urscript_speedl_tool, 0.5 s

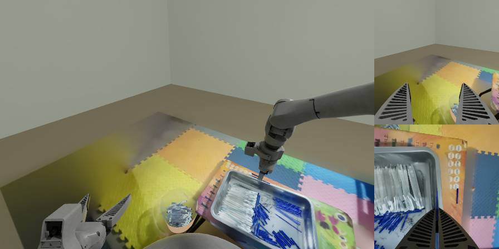R 363 594 510, 12 98 16, 56 -20 80, 2. L -247 445 300, -3 35 93, 100 1 3, 119. Base. Camera 677, 0 50 87, 100 -1 0

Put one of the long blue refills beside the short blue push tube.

speedl(in_tool([0.083, 0.061, 0.011, -0.06, 0.00, 0.02]), a=5) # right
rq_move(255) # right
speedl(in_tool([0.000, 0.000, 0.000, 0.00, 0.00, 0.00]), a=5) # left
rq_move(2) # left
set_base([0.000, 0.000, 0.000])
